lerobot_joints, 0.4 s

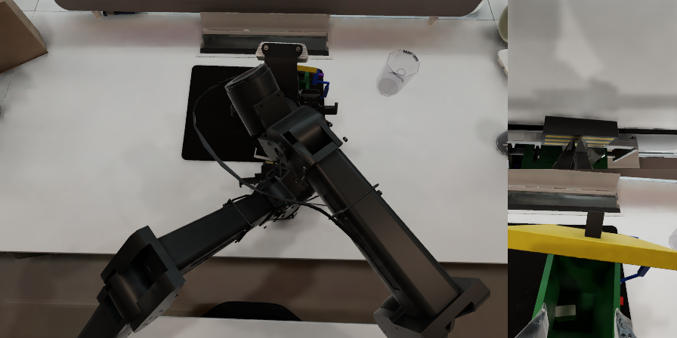R joints 39 122 128 -57 36 26, 480 -54 245, 76 -15 -63, -8 -99 15, 45. L joints -50 134 102 -31 -34 133, 427 -46 26, 64 7 -76, -11 99 -1, 0. Camera 143 -4 756, 35 1 -94, 4 -100 0
{"right_j1.pos": 39.0, "right_j2.pos": 122.0, "right_j3.pos": 127.9, "right_j4.pos": -57.1, "right_j5.pos": 36.2, "right_j6.pos": 26.2, "right_grip.pos": 51, "left_j1.pos": -49.7, "left_j2.pos": 133.7, "left_j3.pos": 102.4, "left_j4.pos": -30.6, "left_j5.pos": -34.0, "left_j6.pos": 133.4, "left_grip.pos": 0}

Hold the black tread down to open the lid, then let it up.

{"right_j1.pos": 32.7, "right_j2.pos": 112.7, "right_j3.pos": 119.7, "right_j4.pos": -63.7, "right_j5.pos": 30.3, "right_j6.pos": 21.4, "right_grip.pos": 53, "left_j1.pos": -49.7, "left_j2.pos": 133.7, "left_j3.pos": 102.4, "left_j4.pos": -30.6, "left_j5.pos": -34.0, "left_j6.pos": 133.4, "left_grip.pos": 0}
